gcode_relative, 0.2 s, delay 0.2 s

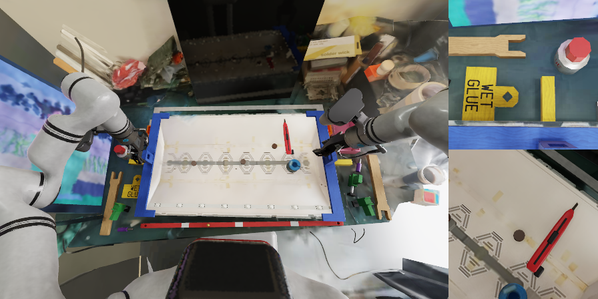R 363 -277 180, 19 13 -97, 67 -74 3, 37. L 357 320 158, 0 15 -99, 100 0 0, 55. Camera 146 -4 750, 35 6 -94, 2 -100 -6

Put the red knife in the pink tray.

T1 G91 G1 X3.5 Y17.0 Z-24.7 A0.7 B-1.2 C-11.5 S35.9
T2 G91 G1 X0.0 Y0.0 Z0.0 A0.0 B0.0 C0.0 S55.7
